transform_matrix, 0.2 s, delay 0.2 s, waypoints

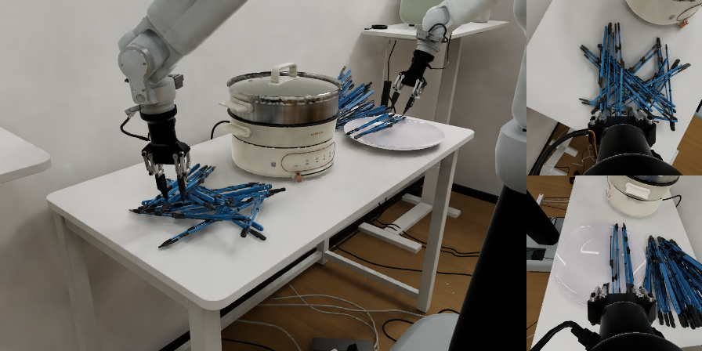R 522 -451 70, 14 42 -90, 99 -2 14, 44. L 573 423 57, -3 -9 -100, -87 -48 7, 35. Camera -132 948 483, 61 -69 -40, -75 -66 0
right matrix: -0.044 0.989 0.139 0.522 0.906 -0.019 0.423 -0.451 0.421 0.145 -0.896 0.070; gripper: 0.044
left matrix: 0.487 -0.873 -0.033 0.573 -0.871 -0.483 -0.094 0.423 0.067 0.074 -0.995 0.057; gripper: 0.035

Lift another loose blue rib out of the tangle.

right matrix: -0.049 0.989 0.137 0.520 0.906 -0.013 0.422 -0.454 0.420 0.145 -0.896 0.071
left matrix: 0.485 -0.874 -0.033 0.574 -0.873 -0.480 -0.089 0.423 0.062 0.072 -0.995 0.056
